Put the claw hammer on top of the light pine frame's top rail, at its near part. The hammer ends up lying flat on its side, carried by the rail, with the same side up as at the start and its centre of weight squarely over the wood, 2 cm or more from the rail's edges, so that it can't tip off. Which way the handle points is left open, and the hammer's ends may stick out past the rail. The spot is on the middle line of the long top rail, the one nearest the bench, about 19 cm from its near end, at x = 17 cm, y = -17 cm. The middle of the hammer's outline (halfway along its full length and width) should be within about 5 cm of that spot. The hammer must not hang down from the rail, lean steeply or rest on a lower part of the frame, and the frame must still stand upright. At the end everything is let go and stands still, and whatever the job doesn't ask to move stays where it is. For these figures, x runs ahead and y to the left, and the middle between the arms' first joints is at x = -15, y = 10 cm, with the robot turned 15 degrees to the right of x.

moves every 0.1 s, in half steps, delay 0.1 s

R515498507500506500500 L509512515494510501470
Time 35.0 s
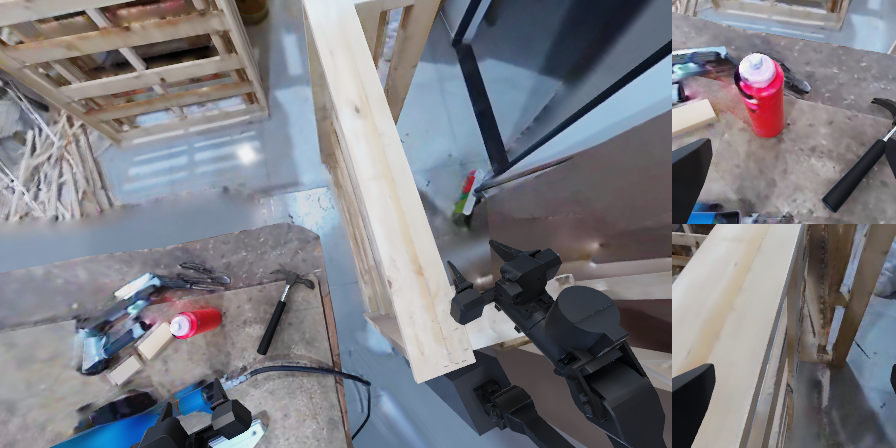C576 R561628272465551579591499542086 L436642209468568567591502542086

R528494513500510500500 L513522528490520500470
R546492519500514500500 L525538546486534502485
R557490522500518500500 L532546553484540500507
R565488524500522500500 L538558561483546499500
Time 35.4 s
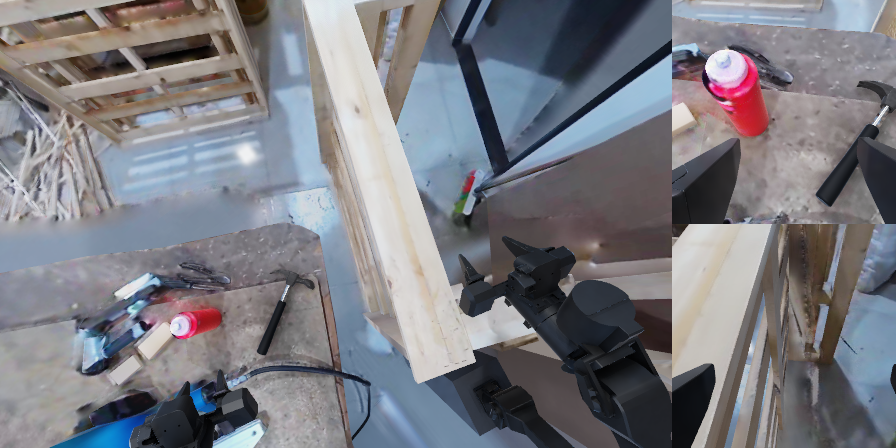C576 R568627274472551581594499534086 L440647216479573565596504526057

R568488524500522500500 L541564561483550499500
R562488516500520500500 L544576561486550499500
R554492513500518500500 L545582559488550498500
R542492508500514500500 L543592552490544497500
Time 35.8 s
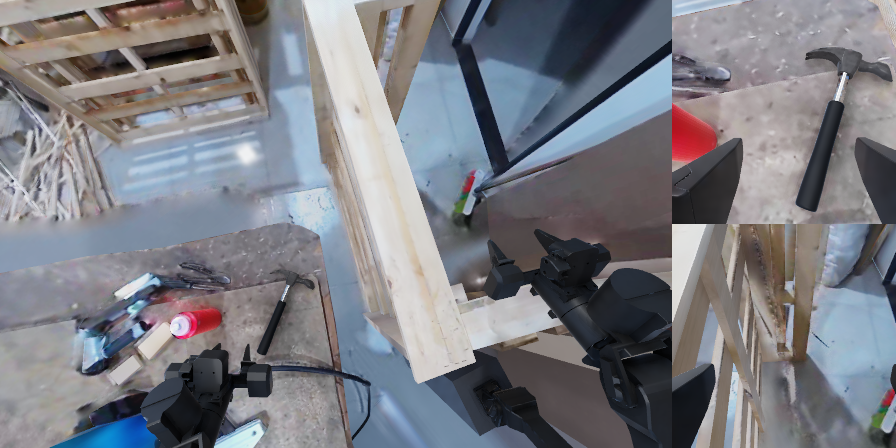C576 R581625278484551584598499520086 L448662227502580560600503492055

R533494506500510500500 L539596544493540497500
R516496503 L529592531495530496500
R504498501 L522586523497522497500
L511566512498512499500
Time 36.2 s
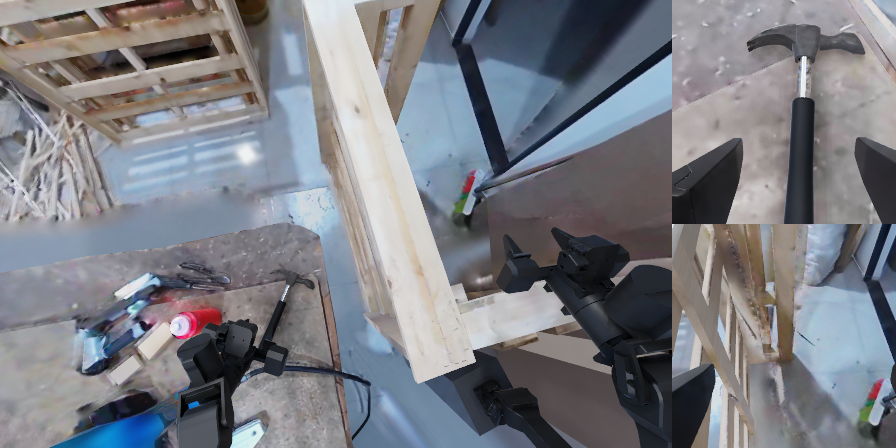C576 R587624280489551585599499513086 L455681235519583553595499468055

L506550505
L502524501
L499508502
hold
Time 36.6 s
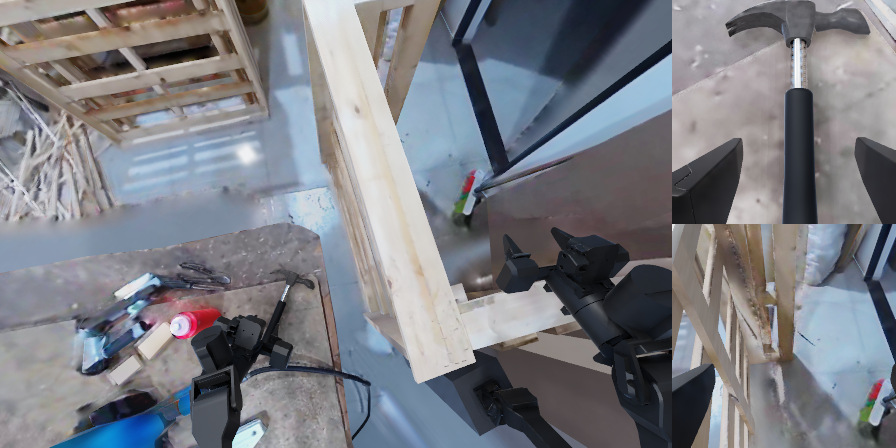C576 R587624280489551585599499513086 L457689236522583552593498464055

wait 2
L503508505
L505520509
L508530512
L508536512500502500500
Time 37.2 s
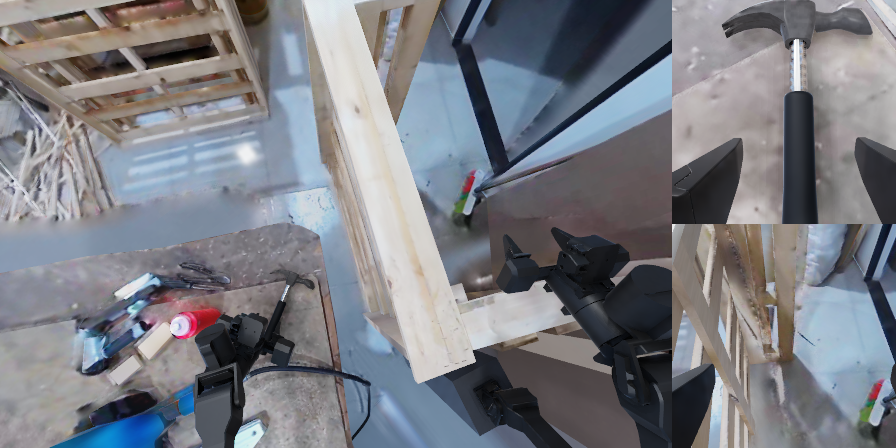C576 R587624280489551585599499514086 L457692237522583552593498464055

L505540509
L505542507
L505538504
L502534501
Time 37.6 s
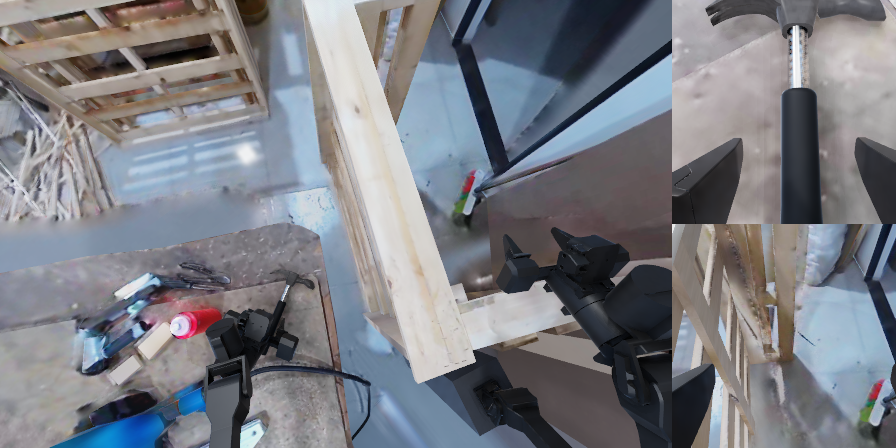C576 R587624280489551585599499514086 L459700239522583552593498463055

L502526501
L500524500
L499516502
L500514500
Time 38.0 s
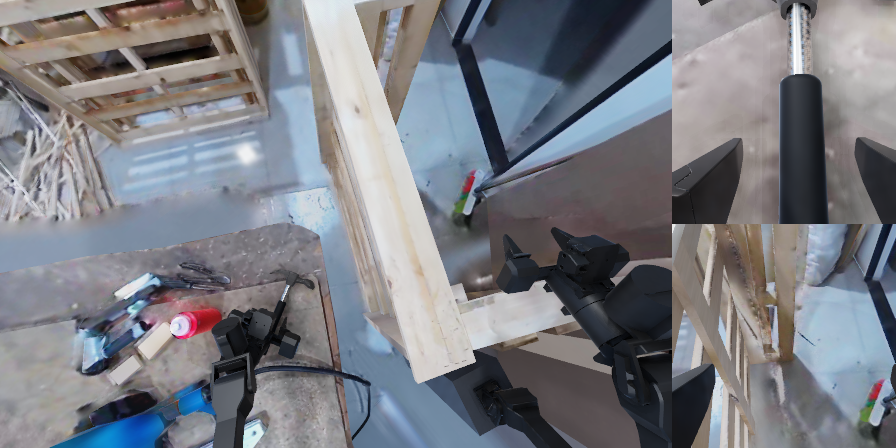C576 R587624280489551585599499514086 L459705239522583552593498463055

L500508500500500500460
L500502500500500500460
L500500500500500500460
L500500500500500500478
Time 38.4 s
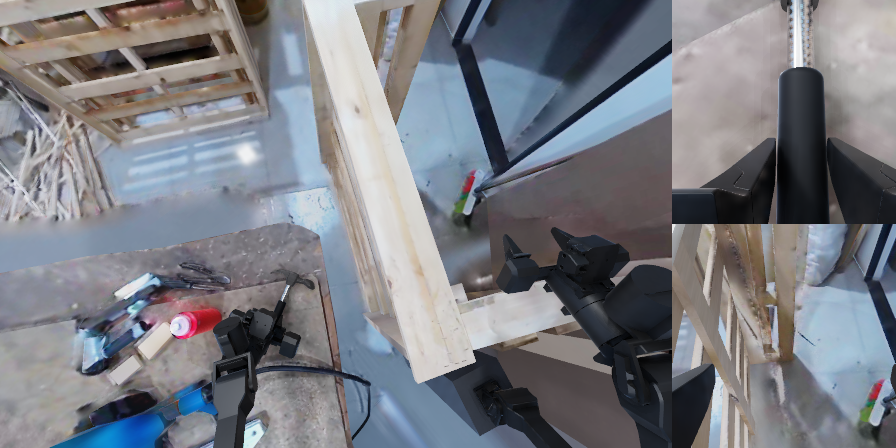C576 R587624280489551585599499514086 L459706239522583552593498463022

L500500500500500500480
L500500500500500500480
L500500500500500500480
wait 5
L499492502506498499490
L500484503511496496490
L501484506519490492490
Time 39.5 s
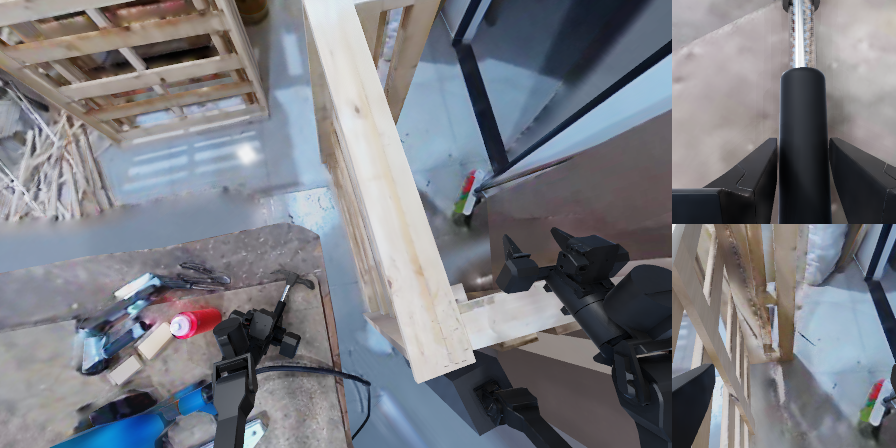C576 R587624280489551585599499514086 L459706238522582553593499464021

L498482512527486491490
L499488514533484491490
L499488517537482492490
L499490517540482491490
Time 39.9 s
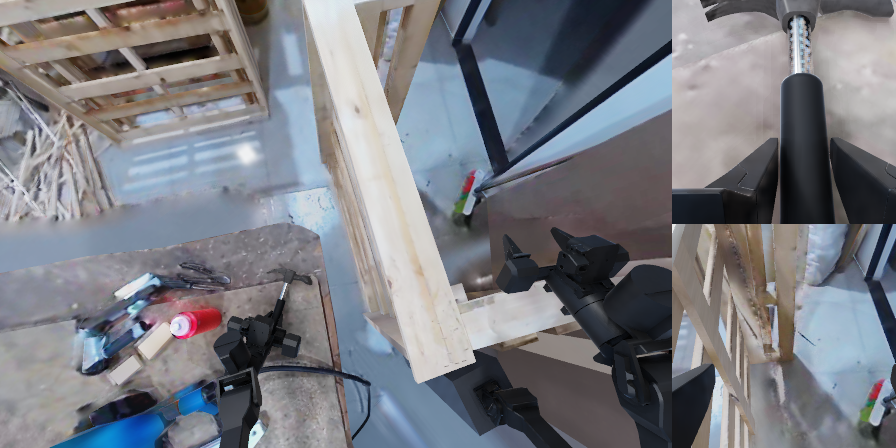C576 R587624280489551585599499514086 L459705240520570569596499473020

L499490517542482493490
L499476514532486495490
L500460513522492498490
L500448510511498499490
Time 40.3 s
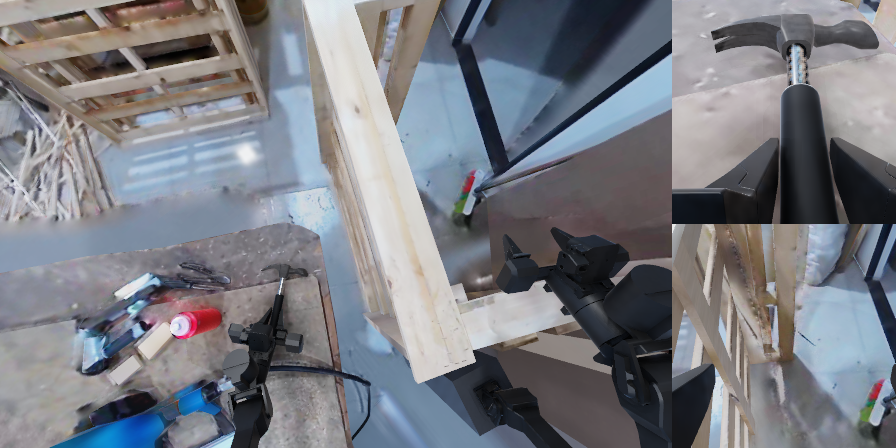C576 R587624280489551585599499514086 L459704242514552585599499485020

L501440508506500499490
L499444507
L499452507
L501470506
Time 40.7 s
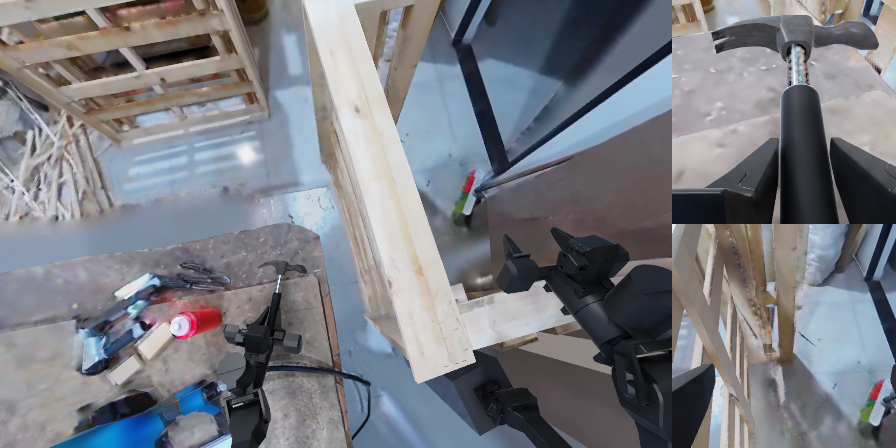C576 R587624280489551585599499514086 L459695243514550586599499485020

L500484503
L499490504
L499492504
L499490504
L500490503
L499492502
